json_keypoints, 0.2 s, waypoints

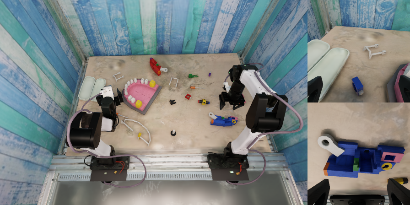R 259 -327 104, -22 2 -98, -5 -100 -1, 67. L 373 327 107, 95 20 -23, 21 -98 0, 91. Camera -176 59 924, 50 1 -86, -1 -100 -2
{"right": {"points": [284.8, -329.3, 221.3, 261.2, -283.3, 104.7, 256.5, -370.0, 103.7]}, "left": {"points": [259.1, 303.1, 135.0, 384.8, 273.0, 107.4, 361.9, 381.3, 107.0]}}

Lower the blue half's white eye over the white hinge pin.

{"right": {"points": [281.3, -340.6, 221.9, 255.3, -293.7, 105.9, 245.2, -380.7, 106.1]}, "left": {"points": [259.2, 303.1, 135.1, 384.9, 273.0, 107.6, 361.9, 381.4, 107.2]}}
